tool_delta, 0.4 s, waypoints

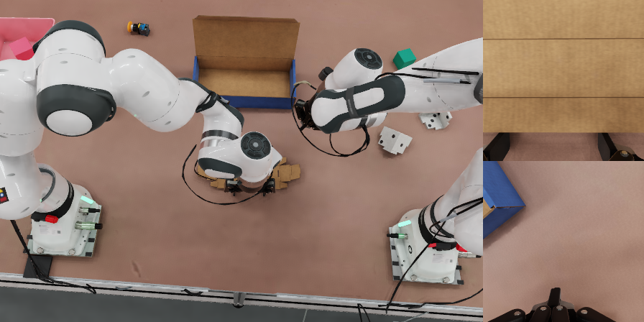R 206 1064 573, -26 97 1, 81 22 -54, 0. L 42 1167 391, 0 100 2, 100 0 -1, 89. Camera 1166, 1 92 39, 100 -2 0

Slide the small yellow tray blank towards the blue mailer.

R500500500500500500499 L507485492500498502501
